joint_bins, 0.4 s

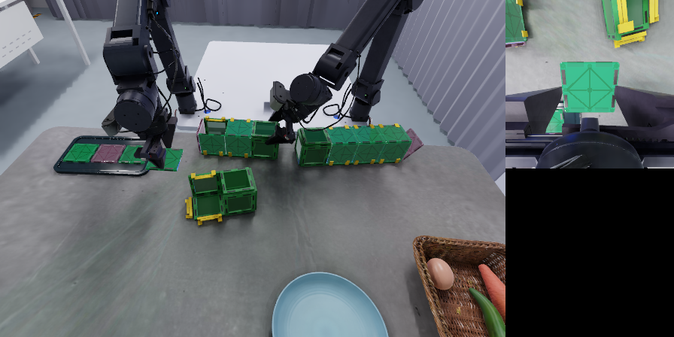R joints 7 103 82 -68 4 97, 335 -266 109, 1 1 -100, 100 1 1, 70. L joints -47 87 46 -15 28 37, 183 -11 77, -3 -67 -74, 100 -3 -2, 81. Camera 787 -32 560, -69 -3 -73, -5 100 1

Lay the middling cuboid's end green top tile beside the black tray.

118 148 122 152 127 117 146 128 128 128 128 128 128 145
